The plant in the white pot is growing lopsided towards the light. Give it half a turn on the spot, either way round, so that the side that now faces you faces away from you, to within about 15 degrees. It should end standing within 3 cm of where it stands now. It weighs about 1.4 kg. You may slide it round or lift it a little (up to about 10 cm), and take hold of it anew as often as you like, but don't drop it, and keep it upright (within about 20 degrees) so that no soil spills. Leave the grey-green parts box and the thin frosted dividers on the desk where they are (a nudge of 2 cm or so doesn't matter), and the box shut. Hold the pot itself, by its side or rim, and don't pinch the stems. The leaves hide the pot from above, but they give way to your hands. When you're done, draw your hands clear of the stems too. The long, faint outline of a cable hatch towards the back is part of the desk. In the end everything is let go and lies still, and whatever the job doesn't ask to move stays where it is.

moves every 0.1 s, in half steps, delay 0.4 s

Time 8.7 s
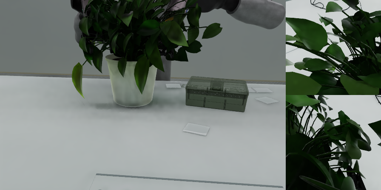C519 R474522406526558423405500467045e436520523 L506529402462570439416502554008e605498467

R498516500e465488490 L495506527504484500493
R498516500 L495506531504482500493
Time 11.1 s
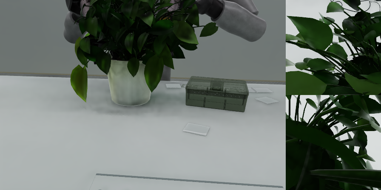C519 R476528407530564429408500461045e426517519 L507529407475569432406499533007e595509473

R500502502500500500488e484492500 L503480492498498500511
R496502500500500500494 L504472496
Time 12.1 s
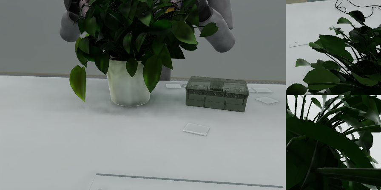C519 R476529406533564430410500457007e422515518 L512521406478566428404499528043e579521493

R507504489502478500494 L570494478488488499500
R505504489502478500494 L570496480490490499500e544484531
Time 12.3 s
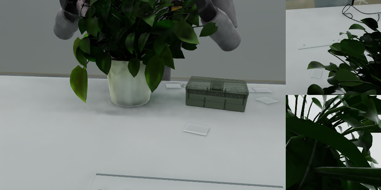C519 R477529406536564432412500453007e416512515 L518519404481562423403499523043e585520494

R509504489502474500494e451448457 L576496477490490499500e544482535
R507504489502476502494e457450459 L572498480492490501500
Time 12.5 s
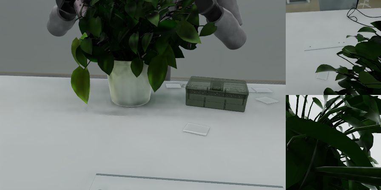C519 R478529405541564435416500446007e411509512 L524519402484558420402500519043e591518496

R507504487502472502494 L566498480492490501500
R512502485500466500494 L562496481492492499500
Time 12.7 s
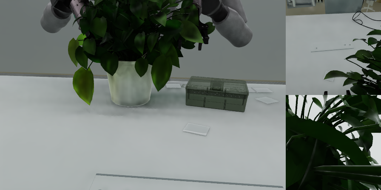C519 R479529403547564439421500439007e407505509 L531519401486556418401500516043e596516498

R512502485500464500494 L539496488494494499500
R512502485502464502494 L519494492
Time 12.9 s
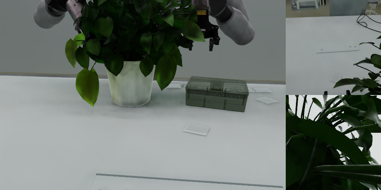C519 R480528402552564443427500432007e403501505 L537519399488554416401500513043e600514502

R514502484502464502494 L506494495
R516502484500464500494 L506494495
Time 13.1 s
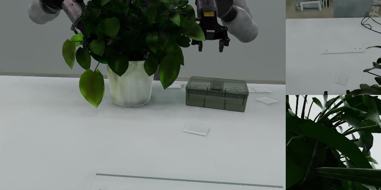C519 R482529401559564450435500424007e400497500 L543520397490552415401499511043e604512504

R519502488500464498494 L505492493
R519502490502466498494 L505492493
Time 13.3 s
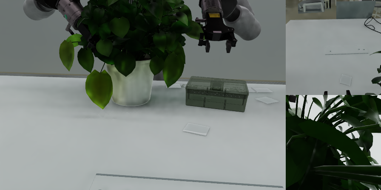C519 R484529400565564459447499415007e399493495 L546520397492551414400500509043e606511505

R521502490502466500494 L504494496
R521502492502464500494 L504496498
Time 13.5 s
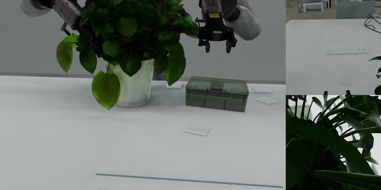C519 R486529399569565468459499409007e400491489 L546520397492551414400500509043e606511505

R524502495500464500494
R522500496500470498494
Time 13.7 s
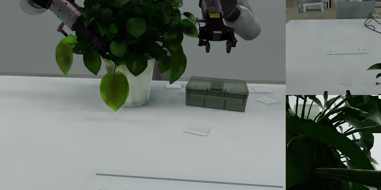C519 R488529399573564478472499404007e402489483 L546520397492550414400500509043e606511505

R516500496502480498494
R512502499502482498494e514470464
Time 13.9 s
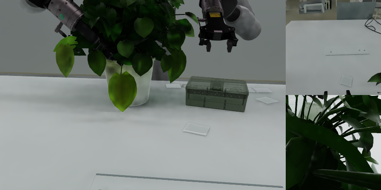C519 R490529398575565489485500401007e405487477 L546519396492550414400500509043e606511505

R514500500500480498494e516464462
R514502500500478500494
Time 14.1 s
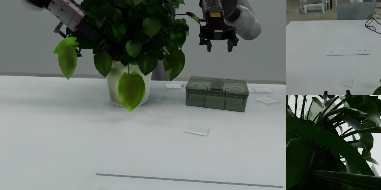C519 R492529398576565499499499400007e408486472 L547519396492550414400500509043e607511505

R512502499500482498494
R510500499500486498494
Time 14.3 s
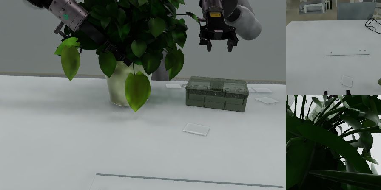C519 R493529398576565505506500400007e411484468 L547519396492550414400500509043e607511505

R506500497500494498494e506476483
R504500496e497478490
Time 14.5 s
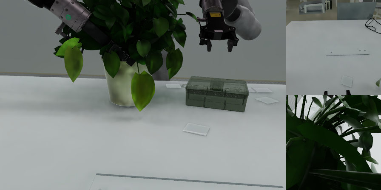C519 R495529399575565511515500401007e413481464 L547519396492550414400500509043e607511505

R500502496
R498502496
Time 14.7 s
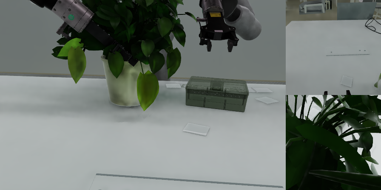C519 R496529399574565516521500402007e416480462 L547519396492550414400500509043e607511505

R498500496
R498500496
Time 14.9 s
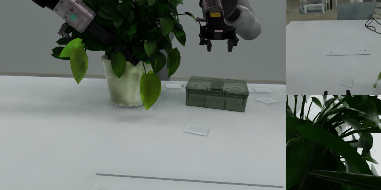C519 R497529399574565518524500403007e416478460 L547519396492550414400500509043e607511505

R498502496
hold
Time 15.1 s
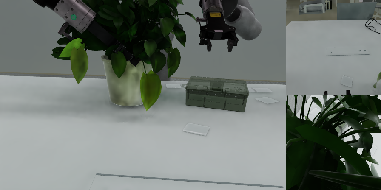C519 R497529399574565518524500403007e416478460 L547519396492550414400500509043e607511505

hold
hold
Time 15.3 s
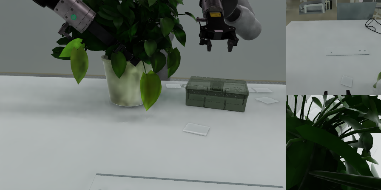C519 R497529399574565518524500403007e416478460 L547519396492550414400500509043e607511505

hold
hold
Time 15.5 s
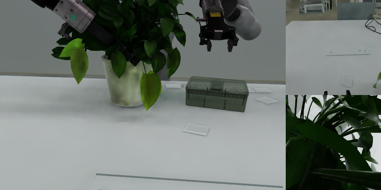C519 R497529399574565518524500403007e416477460 L547519396492550414400500509043e607511505

hold
R500498496500502500538
R500496496500502500538
R498492498500502500531
R500482498500502498511e489472493
R498468496e485462494
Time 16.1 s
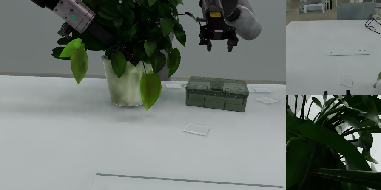C519 R497529399574565518524500403010e416477460 L547519396492550414400500509043e607511505

R489462495
R471456495500512496500
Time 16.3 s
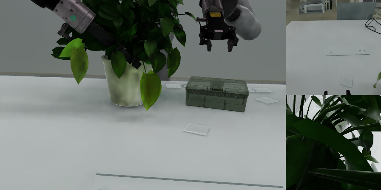C519 R496529399574565518523500403038e416477460 L547519396492550414400500509043e607511505

R451456497499524494500
R434466500500524496500e431472550
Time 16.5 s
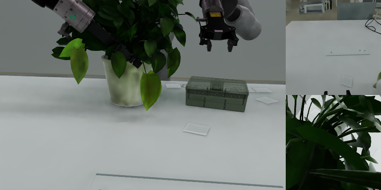C519 R496528399574565518523501403043e415475460 L547519396492550414400500509043e607511505

R430476504500520496500e441470547
R426482502498518498500
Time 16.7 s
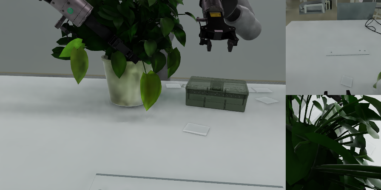C519 R495524399574565517521501402043e412472460 L547519396492550414400500509043e607511505

R454486501498512496500
R456488503500510496500
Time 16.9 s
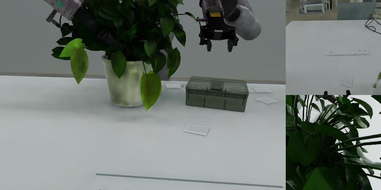C519 R489521399576564510513501401043e407471464 L547519396492550414400500509043e607511505

R444488506500512496500
R426490506500514496500
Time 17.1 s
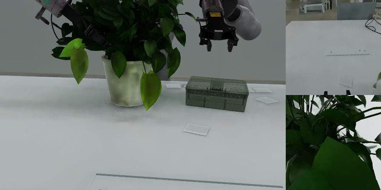C519 R482520399577564505506501400043e401468469 L547519396492550414400500509043e607511505

R454492505500508496500
R456492505500508496500e481480524
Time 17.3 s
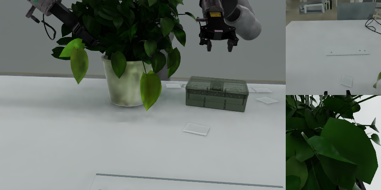C519 R476519399577564502503500400043e398467472 L547519396492550414400500509043e607511505

R444490506500510496500e477478531
R424494507498512498500
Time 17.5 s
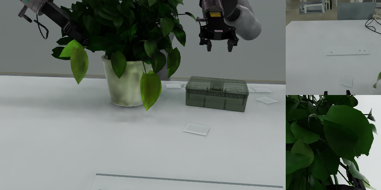C519 R470519400577564499498500400043e395466476 L547519396492550414400500509043e607511505

R454492503498508498500
R452494503500508498500
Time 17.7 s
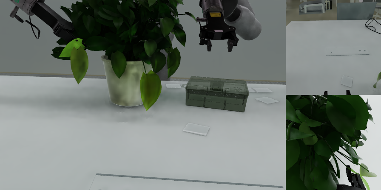C519 R465519401578563497496501400043e393465479 L547519396492550414400500509043e607511505

R442492507500508496500
R424494507500510496500
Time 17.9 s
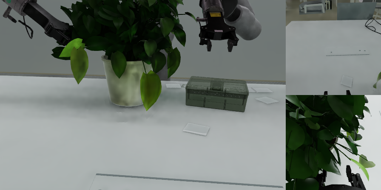C519 R459519402578563495492501400043e391464482 L547519396492550414400500509043e607511505

R452494503500508498500
R454494503498508498500
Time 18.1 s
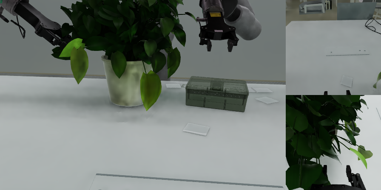C519 R454519402577563493490500400043e389463485 L547519396492550414400500509043e607511505

R450494506498506496500
R444496506500508496500
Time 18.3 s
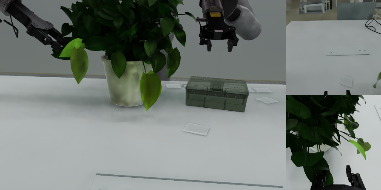C519 R447519404577563491488501401043e388462487 L547519396492550414400500509043e607511505

R456494503498506498500
R470494501e495484507
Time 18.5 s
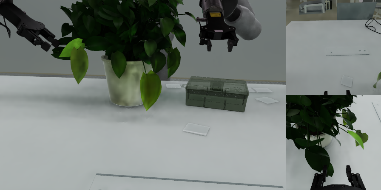C519 R442519404577563489486501401043e387462489 L547519396492550414400500509043e607511505

R476494499498504498500e496484504
R475492497
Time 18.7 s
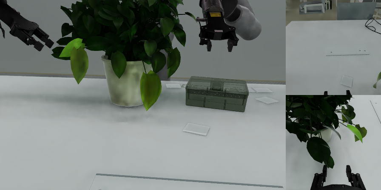C519 R437519405577562488484501401043e386461491 L547519396492550414400500509043e607511505

R479490496
R484492498498504496500
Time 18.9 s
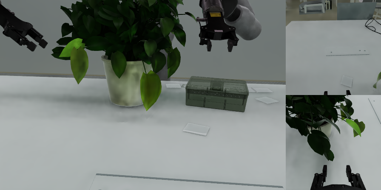C519 R433520406577562487483501401043e386461492 L547519396492550414400500509043e607511505

R486492500
R484494500
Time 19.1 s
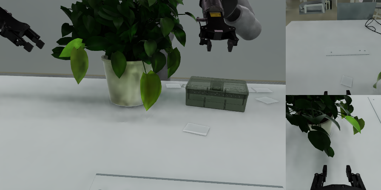C519 R431520407577563487482501402043e386459492 L547519396492550414400500509043e607511505

R486494500
R490492497
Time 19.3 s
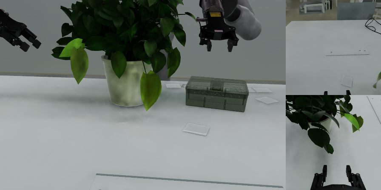C519 R429520407577563486482501402043e385459493 L547519396492550414400500509043e607511505

R496492496
R500492496e498488500
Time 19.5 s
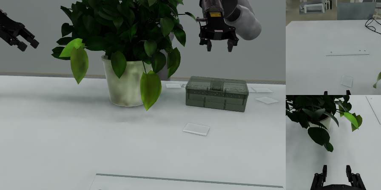C519 R427520407577562485481501402043e385459493 L547519396492550414400500509043e607511505

R502492496e498488500
R499490494
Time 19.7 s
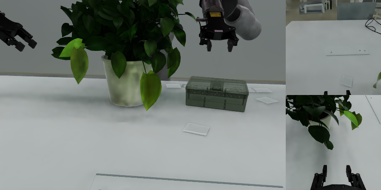C519 R426520407577562485481501402043e385459493 L547519396492550414400500509043e607511505

R502492496
hold
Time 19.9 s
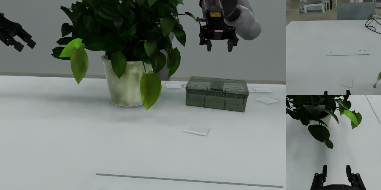C519 R425520407577562486481501402043e385459493 L547519396492550414400500509043e607511505

hold
hold
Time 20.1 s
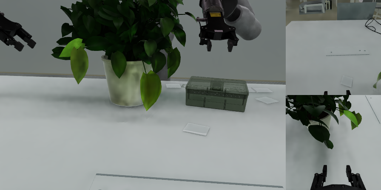C519 R425520407577562485481501402043e385458493 L547519396492550414400500509043e607511505

hold
hold
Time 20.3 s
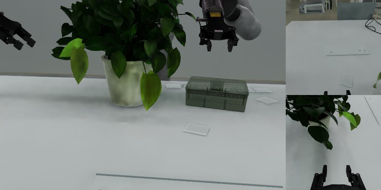C519 R425519407577562485480500402043e385458493 L547519396492550414400500509043e607511505

hold
hold
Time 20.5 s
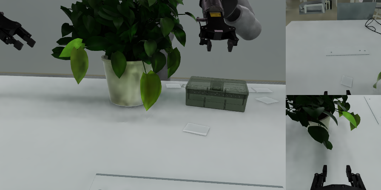C519 R425519407577561484480500402043e385458493 L547519396492550414400500509043e607511505

hold
hold
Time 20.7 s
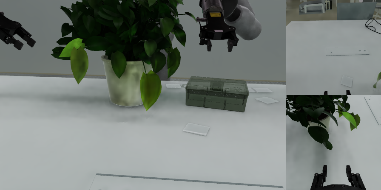C519 R425519407577561484480500402043e385458493 L547519396492550414400500509043e607511505

hold
hold
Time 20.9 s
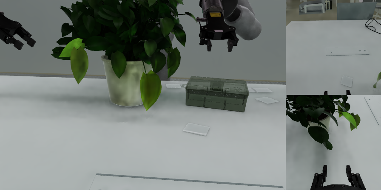C519 R425519407577561484480500402043e385458493 L547519396492550414400500509043e607511505

hold
hold
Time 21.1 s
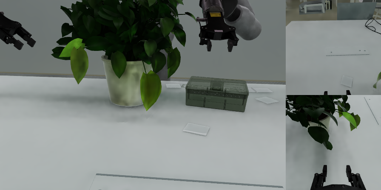C519 R425519407577561484480500402043e385458493 L547519396492550414400500509043e607511505

hold
hold
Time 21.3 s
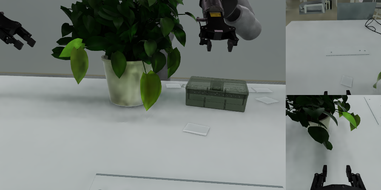C519 R425519407577561484480500402043e385458493 L547519396492550414400500509043e607511505

hold
hold
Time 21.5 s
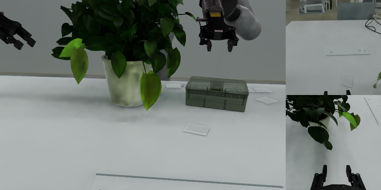C519 R425519407577561484480500402043e385458493 L547519396492550414400500509043e607511505

done
